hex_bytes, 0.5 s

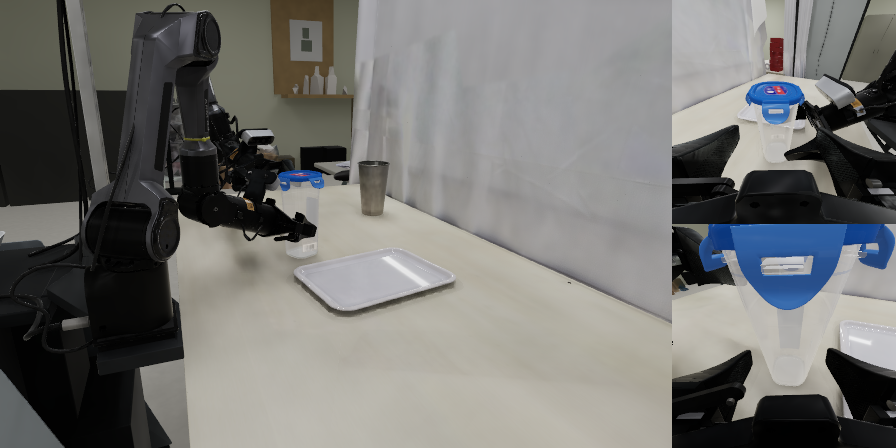R -89 254 812, 58 38 72, 78 1 -63, 95. L -127 181 879, 68 26 -69, -72 2 -70, 99. Camera 323, 0 29 96, 100 0 0

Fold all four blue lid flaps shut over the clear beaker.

7F48028007FD7F780D6CE88381388F8078177F5000
